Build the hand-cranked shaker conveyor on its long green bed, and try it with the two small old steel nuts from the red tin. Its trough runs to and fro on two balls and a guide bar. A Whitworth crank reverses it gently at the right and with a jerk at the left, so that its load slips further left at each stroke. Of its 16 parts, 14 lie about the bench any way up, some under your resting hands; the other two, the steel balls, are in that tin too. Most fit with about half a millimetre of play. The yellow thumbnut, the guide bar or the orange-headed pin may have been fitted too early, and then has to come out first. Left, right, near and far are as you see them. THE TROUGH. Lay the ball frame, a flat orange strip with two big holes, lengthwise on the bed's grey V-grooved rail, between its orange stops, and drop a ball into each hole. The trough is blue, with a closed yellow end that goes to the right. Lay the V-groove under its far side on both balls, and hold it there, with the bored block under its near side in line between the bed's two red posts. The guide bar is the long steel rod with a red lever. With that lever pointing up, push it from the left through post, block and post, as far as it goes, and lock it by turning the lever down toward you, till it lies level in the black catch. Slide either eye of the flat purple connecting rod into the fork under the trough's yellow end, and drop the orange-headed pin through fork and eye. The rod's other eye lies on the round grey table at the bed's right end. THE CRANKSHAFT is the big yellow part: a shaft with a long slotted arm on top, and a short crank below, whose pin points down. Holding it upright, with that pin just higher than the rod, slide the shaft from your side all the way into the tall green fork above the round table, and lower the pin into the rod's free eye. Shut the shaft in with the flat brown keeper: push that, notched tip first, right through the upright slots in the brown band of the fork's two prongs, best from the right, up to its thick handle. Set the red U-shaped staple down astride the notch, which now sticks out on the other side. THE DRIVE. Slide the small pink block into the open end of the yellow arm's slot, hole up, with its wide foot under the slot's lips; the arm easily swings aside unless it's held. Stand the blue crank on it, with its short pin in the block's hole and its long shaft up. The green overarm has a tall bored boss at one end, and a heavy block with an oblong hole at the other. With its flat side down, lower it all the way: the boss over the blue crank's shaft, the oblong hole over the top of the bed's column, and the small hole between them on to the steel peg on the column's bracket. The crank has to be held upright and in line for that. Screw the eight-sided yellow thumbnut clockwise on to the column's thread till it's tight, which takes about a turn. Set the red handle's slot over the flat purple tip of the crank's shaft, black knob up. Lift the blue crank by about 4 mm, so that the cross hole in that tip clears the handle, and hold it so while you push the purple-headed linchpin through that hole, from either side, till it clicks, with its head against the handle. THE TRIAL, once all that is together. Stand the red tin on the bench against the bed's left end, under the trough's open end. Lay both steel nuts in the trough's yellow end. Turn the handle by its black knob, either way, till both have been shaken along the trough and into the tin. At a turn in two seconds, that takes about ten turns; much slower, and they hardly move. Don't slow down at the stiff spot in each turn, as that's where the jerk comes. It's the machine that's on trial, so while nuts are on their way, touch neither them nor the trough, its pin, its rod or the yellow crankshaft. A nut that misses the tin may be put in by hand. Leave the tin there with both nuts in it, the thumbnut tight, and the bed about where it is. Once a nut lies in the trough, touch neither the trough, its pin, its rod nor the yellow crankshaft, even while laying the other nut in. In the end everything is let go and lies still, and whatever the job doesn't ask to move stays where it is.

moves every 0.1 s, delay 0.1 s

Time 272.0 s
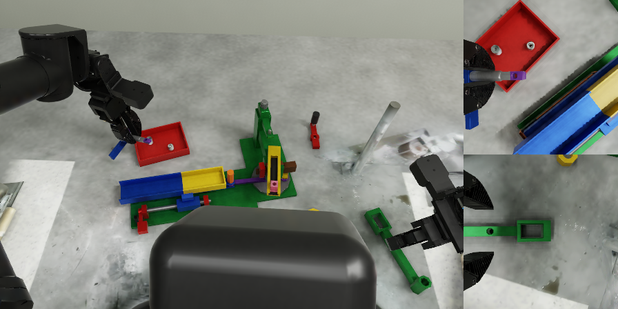C555 R597699332492597524594500533055e641608257 L441691397518598499457507410014e414596321

L534490492497499488490
L533491491496498488490
L535491490496498487490
L533492490496499488490
L533492491496499488490
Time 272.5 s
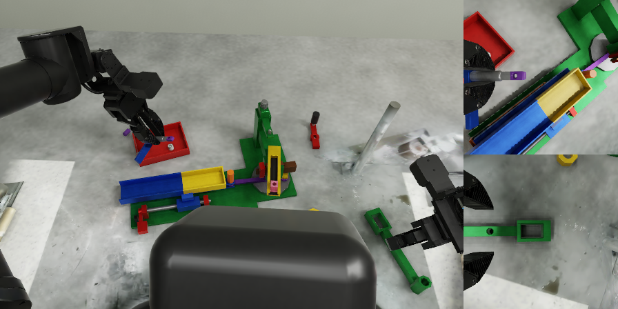C555 R597699332492597524594500533055e641608257 L458686392539592493461509408014e412597320

L535491491496499488490
L532491490496499489490
L532491490496499488490
L534491490496498487490
L532492491496499488490
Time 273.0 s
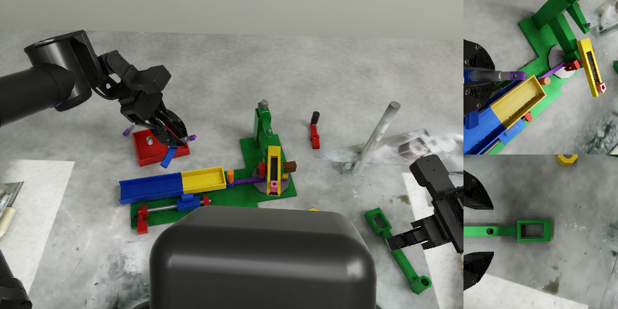C555 R597699332492597524594500533055e641608257 L474681387558581488466510407014e412599320

L532491491495499489490
L535491490495499488490
L535491490496499489490
L534492490495500488490
L536490490495500488490
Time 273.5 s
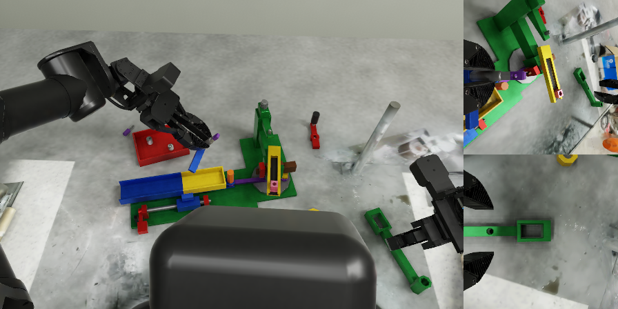C555 R597699332492597524594500533055e641608257 L492676381574564482470508405014e413604320

L533492490495499489490
L534490490495499488490
L535491490495500488490
L535491489495500489490
L535490489495500488490
